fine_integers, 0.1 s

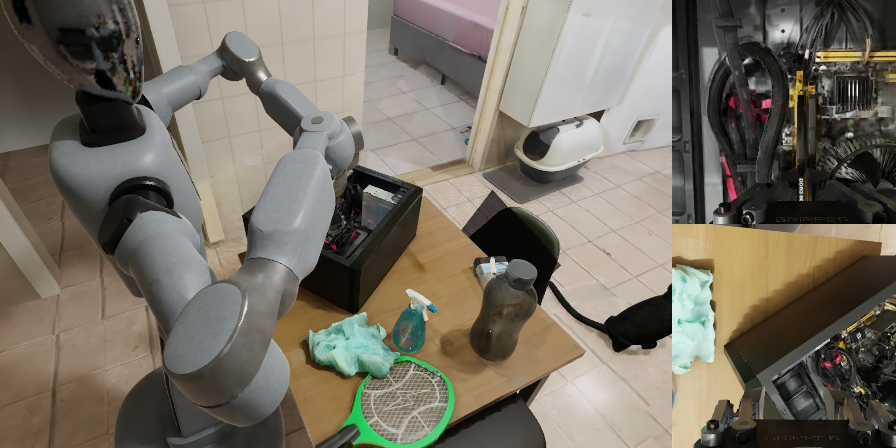R 338 -171 367, 16 37 -91, -6 93 37, 48. L 483 146 67, 0 0 -100, -53 85 0, 9. Camera 73 -798 973, 31 68 -66, 91 -42 0
33848,-17052,36739,-372,29169,5633,4809,48272,14642,6739,8660,-30178,10,862

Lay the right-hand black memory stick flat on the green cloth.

33843,-17055,36738,-373,29166,5635,4699,48294,14612,6349,8676,-30175,9,801
